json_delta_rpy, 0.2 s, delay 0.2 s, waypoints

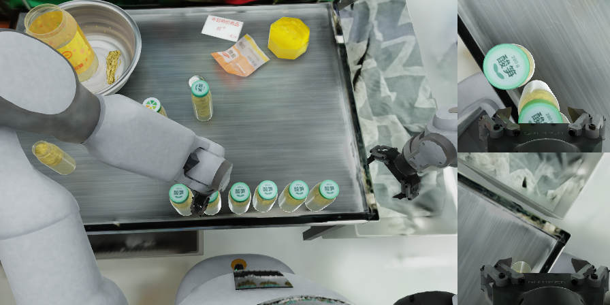R 303 -341 210, 0 0 -100, -87 -49 0, 93. L 298 87 108, 1 0 -100, 86 -51 1, 89. Camera 96 43 1015, 34 -1 -94, -4 -100 0

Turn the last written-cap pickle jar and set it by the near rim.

{"right": {"position": {"x": 0.2, "y": 0.9, "z": -0.4}, "rotation": {"roll": -0.2, "pitch": 0.1, "yaw": -0.1}}, "left": {"position": {"x": 0.0, "y": 0.0, "z": 10.0}, "rotation": {"roll": 0.3, "pitch": 0.2, "yaw": -0.2}, "grip": 0.88}}
